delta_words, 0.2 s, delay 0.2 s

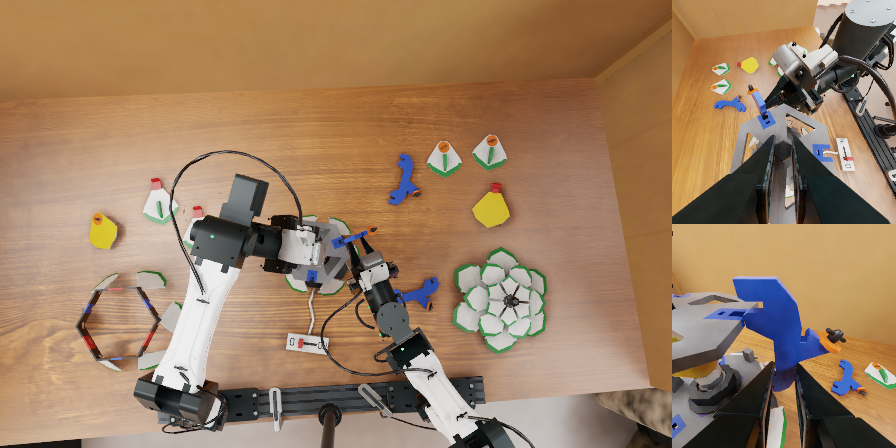R 54 941 77, -37 16 92, 93 -2 38, 19. L -28 862 57, 76 64 -11, -14 0 -99, 16. Camera 1115, 1 99 12, 100 -1 0

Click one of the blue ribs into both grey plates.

R left 14 up 7 near 4 tipaway 1 tipleft 1 close 19 L right 0 tipaway 0 close 16
